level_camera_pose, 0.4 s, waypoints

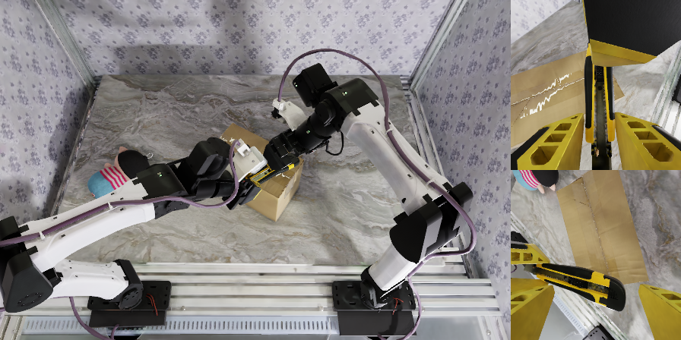R 71 672 436, -44 89 9, 72 29 63, 92. L -10 697 379, 62 66 42, 57 -1 -82, 31. Camera 923, 0 86 51, 100 0 0
R518668359456589509572529563092 L497674345562566542557499418031

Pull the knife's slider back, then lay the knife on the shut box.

R517670358455589511573529562093 L497674345562566542557499418018
